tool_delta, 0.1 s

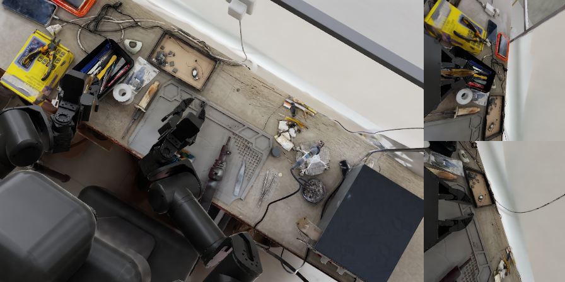R -48 1311 282, 36 61 70, 73 29 -62, 31. L -327 1260 345, 11 69 71, 94 15 -29, 9. Camera 1363, 0 99 14, 100 0 0

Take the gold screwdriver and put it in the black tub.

R501501506494501493501 L519492515504501503495
